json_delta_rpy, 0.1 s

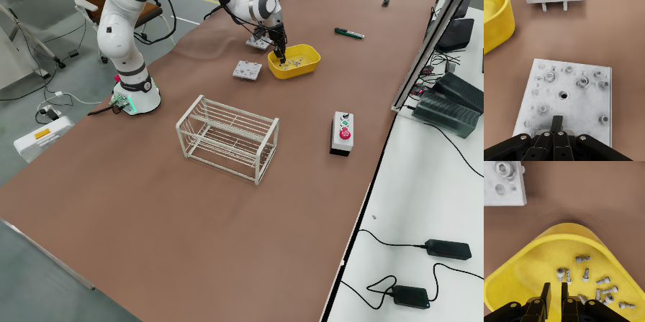R 434 -3 59, 36 -1 -93, -21 97 -9, 17. L 242 173 50, 7 -53 -85, -99 -14 0, 0. Camera 861 -1133 869, -30 51 -81, 87 50 -1

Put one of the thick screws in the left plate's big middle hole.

{"right": {"position": {"x": -2.2, "y": 0.8, "z": -7.3}, "rotation": {"roll": 0.2, "pitch": -0.2, "yaw": -1.1}, "grip": 0.20}}
